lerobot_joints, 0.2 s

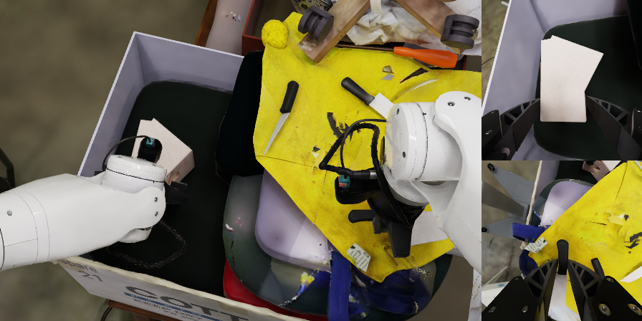R joints 10 -59 -23 -74 23 22 70, 507 -135 431, 4 8 -100, 96 28 6, 15. L joints 17 -56 20 -72 -124 20 46, 542 231 229, 41 16 -90, 5 -99 -15, 80. Camera 174 -26 1258, 40 10 -91, 25 -97 0
{"right_j1.pos": 9.8, "right_j2.pos": -59.3, "right_j3.pos": -22.8, "right_j4.pos": -74.3, "right_j5.pos": 22.9, "right_j6.pos": 22.3, "right_j7.pos": 70.4, "right_grip.pos": 17, "left_j1.pos": 17.2, "left_j2.pos": -56.2, "left_j3.pos": 20.4, "left_j4.pos": -72.0, "left_j5.pos": -123.9, "left_j6.pos": 19.9, "left_j7.pos": 45.8, "left_grip.pos": 89}

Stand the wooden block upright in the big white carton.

{"right_j1.pos": 9.9, "right_j2.pos": -59.4, "right_j3.pos": -23.1, "right_j4.pos": -74.2, "right_j5.pos": 23.2, "right_j6.pos": 22.3, "right_j7.pos": 70.4, "right_grip.pos": 0, "left_j1.pos": 20.9, "left_j2.pos": -48.5, "left_j3.pos": 21.9, "left_j4.pos": -80.5, "left_j5.pos": -114.3, "left_j6.pos": 5.0, "left_j7.pos": 38.8, "left_grip.pos": 89}
